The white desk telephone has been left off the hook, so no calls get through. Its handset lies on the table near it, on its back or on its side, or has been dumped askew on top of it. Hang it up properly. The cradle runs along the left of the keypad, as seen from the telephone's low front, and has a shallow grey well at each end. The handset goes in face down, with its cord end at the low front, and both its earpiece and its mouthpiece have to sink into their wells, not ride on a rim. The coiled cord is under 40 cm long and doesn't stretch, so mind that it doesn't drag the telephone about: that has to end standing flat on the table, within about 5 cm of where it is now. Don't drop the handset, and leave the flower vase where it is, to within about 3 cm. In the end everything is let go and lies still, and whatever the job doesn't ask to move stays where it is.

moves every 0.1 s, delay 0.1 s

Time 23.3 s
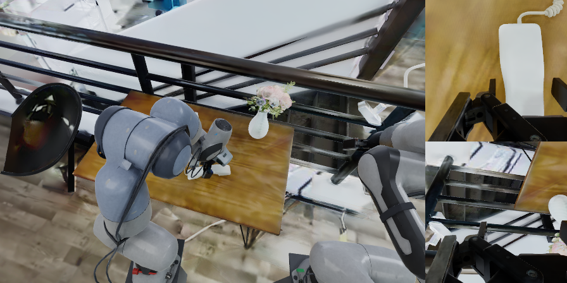C556 R620669357504588547401499512088e591627210 L488761385475597495488502599069e461608325

L500498499500500500460
L500498499500500500460
L500498499500500500460
L500498499500499500460
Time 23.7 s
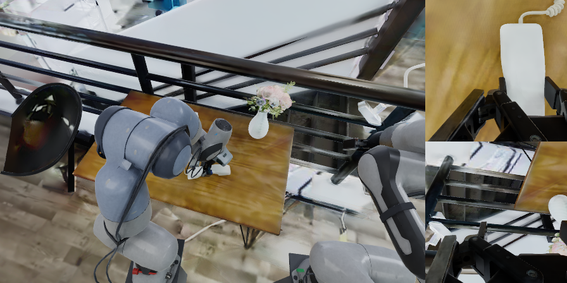C556 R620669357504588547401499512088e591627210 L488761385475597495488502599048e461608325

L500498499500499500460
hold
hold
hold
L499500498
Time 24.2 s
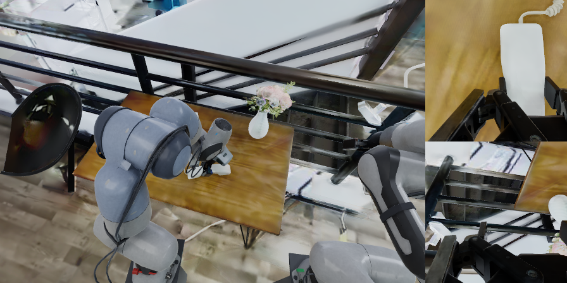C556 R620669357504588547401499512088e591627210 L488760386475597496488501599048e460607324

L496481501
L493461504500498500490
L490454510501490498490
L487453516501484497490
L483463520501478495490
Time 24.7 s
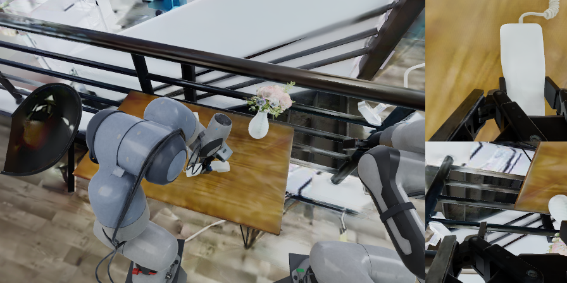C556 R620669357504588547401499512088e591627210 L486752386474597495483501599048e458605320

L480474523501476495490
L479483525501474495490
L480488526501473496490
L480491527502472496490
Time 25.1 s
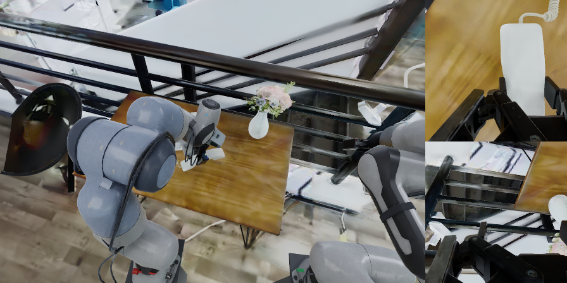C556 R620669357504588547401499512088e591627210 L479742393482598491458501591048e453603315

L480492528502472496490
L479493530502472497490
L477495531502471497490
L477497532502471497490
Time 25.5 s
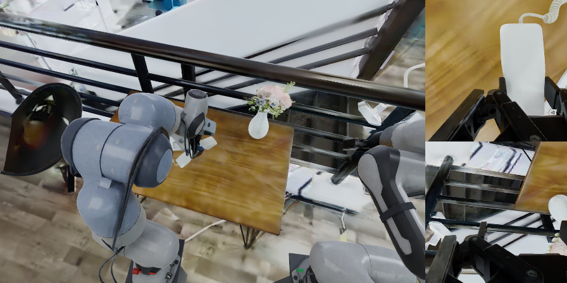C556 R620669357504588547401499512088e591627210 L474739398487599490438500579048e451603315

L476500533502471497490
L476504534502472497490
L476508535502472497490
L477511537502472498490
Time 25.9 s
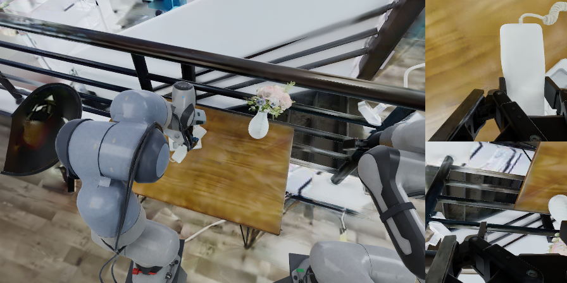C556 R620669357504588547401499512088e591627210 L467736405493599490419500559048e449603316

L477513538503472498490
L478515540504471498490
L479517540504471499490
L479518540504471499490
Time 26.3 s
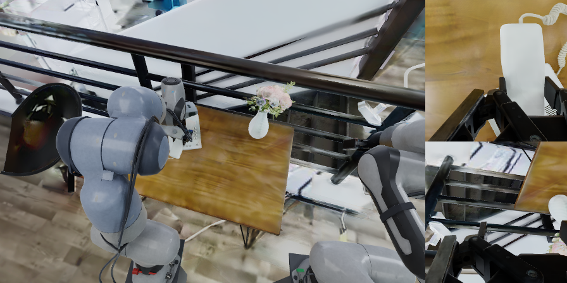C556 R620669357504588547401499512088e591627210 L460737413498600492405501532048e449604321

L480519539505472499490
L482520539505472500490
L483520537505473500490
L487518531504479500490
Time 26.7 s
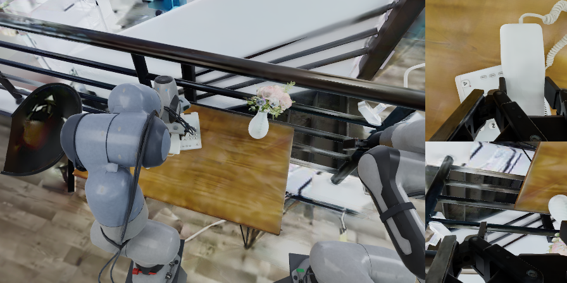C556 R620669357504588547401499512088e591627210 L455739420500600496400501505048e449606325

L491518529503486500490
L493517527502491500490
L494517526502493500490
L494517526502494500490
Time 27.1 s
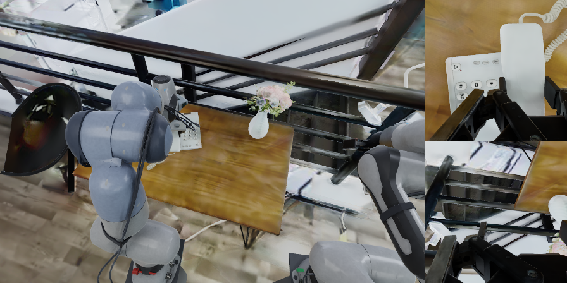C556 R620669357504588547401499512088e591627210 L454740424501600497400501496048e449608328

L494517525502494500490
L494517524501495500490
L494517524501495500490
L494516522501495500490
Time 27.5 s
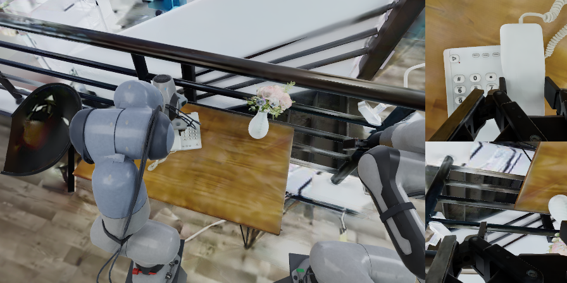C556 R620669357504588547401499512088e591627210 L454742427501600498400501493048e450609331

L494515519501496500490
L495513516501497500490
L495512514501497500490
L495511513501497500490
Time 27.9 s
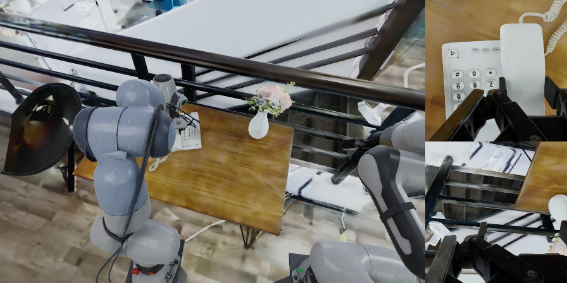C556 R620669357504588547401499512088e591627210 L454743429501600498400501492048e450610333

L495511513501497500490
L495511512
L497509509
L500506505
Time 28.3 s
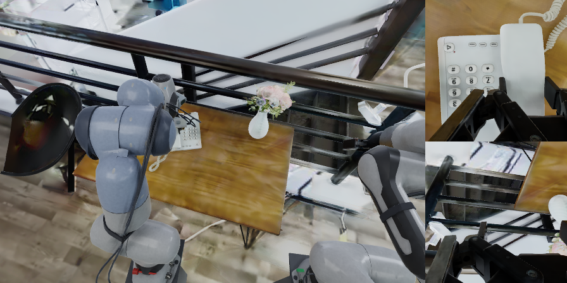C556 R620669357504588547401499512088e591627210 L452745431501600498401500489048e450611335

L502502502
L503498500
L502496498
L500496498
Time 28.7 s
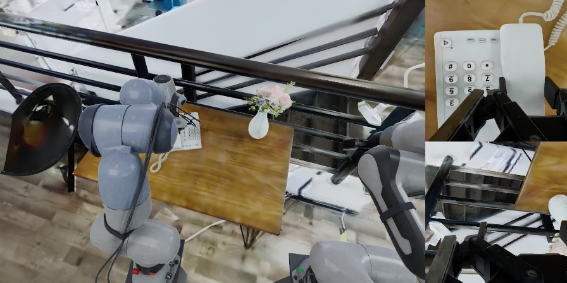C556 R620669357504588547401499512088e591627210 L452747433500600499401500489048e451613337

L500497497
L500497497
L500497497
L500497497
L500497497
L500497497
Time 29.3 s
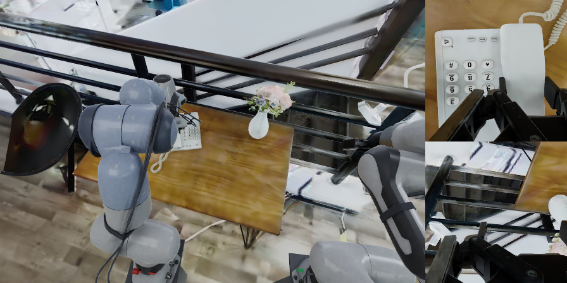C556 R620669357504588547401499512088e591627210 L452746433501600499401500489048e450613337

L500498496
L500499496
L500501495
L500501495
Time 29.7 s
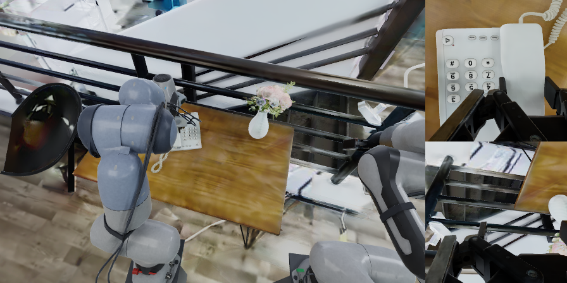C556 R620669357504588547401499512088e591627210 L453745433501600499401501489048e450612336

L500501496
L500500498
hold
hold
